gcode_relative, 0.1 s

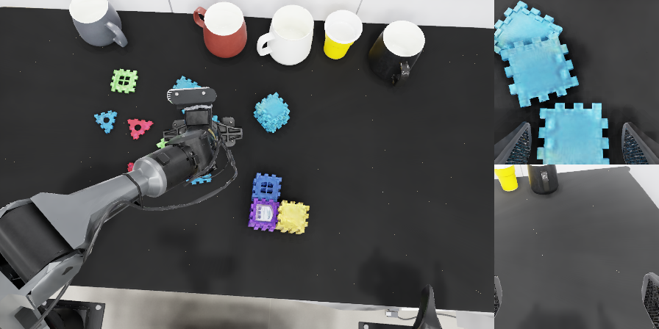R 97 -330 201, 89 -12 -44, -15 -99 -2, 100. L 402 78 18, 55 4 -84, 11 -99 2, 66. Camera 98 -28 798, 28 2 -96, 8 -100 0

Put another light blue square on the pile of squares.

T2 G91 G1 X0.0 Y0.0 Z0.0 A0.0 B0.0 C0.0 S66.7
